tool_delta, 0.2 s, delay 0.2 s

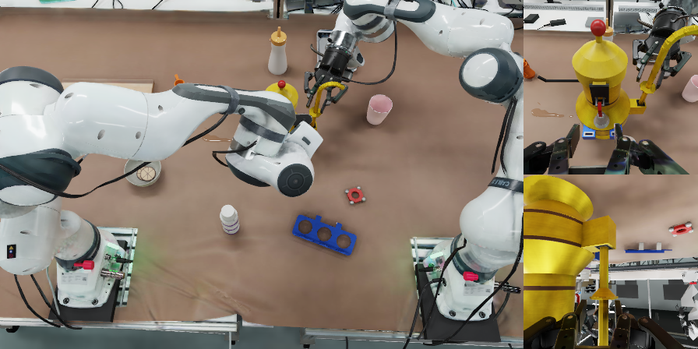R 154 966 694, -40 33 -86, 91 1 -42, 37. L 51 932 564, -3 70 71, 100 1 4, 46. Camera 1158, -1 90 44, 100 1 0

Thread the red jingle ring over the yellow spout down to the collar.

R502501484498501500501 L500500500
